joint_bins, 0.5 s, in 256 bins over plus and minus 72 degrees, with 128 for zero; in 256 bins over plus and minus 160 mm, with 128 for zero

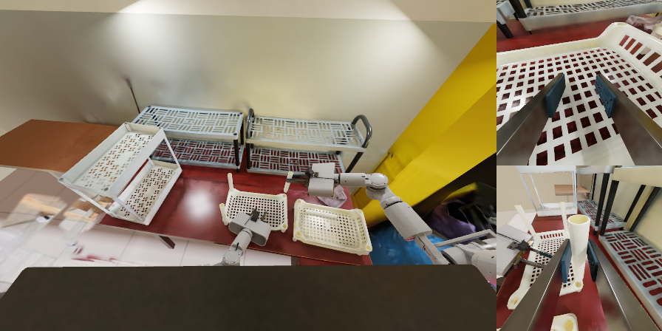R joints -68 60 71 -73 99 62 -80, 520 -189 201, 33 85 -40, 93 -36 0, 19. L joints -86 -113 150 -49 81 39 -85, 441 -61 31, 77 -37 -53, -43 -90 0, 42. Torso joints 269. Base. Camera 62 3 808, 66 -1 -75, -1 -100 0

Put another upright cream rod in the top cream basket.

129 126 127 125 127 129 133 0 128 128 128 128 128 128 128 112 128 128 128 128
